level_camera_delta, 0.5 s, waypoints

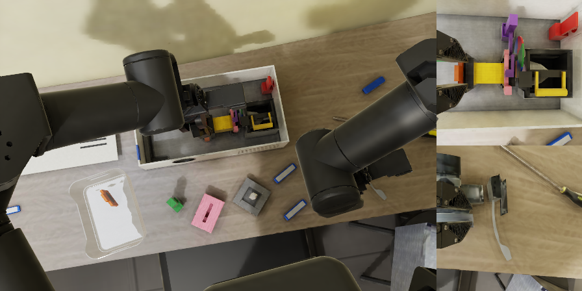R 315 913 70, 37 92 13, 32 0 -95, 18. L -32 905 208, 21 98 4, 16 0 -99, 32. Camera 990, 0 99 17, 100 0 0

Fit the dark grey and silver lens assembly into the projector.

R500449501500500500482 L492462499500500500501
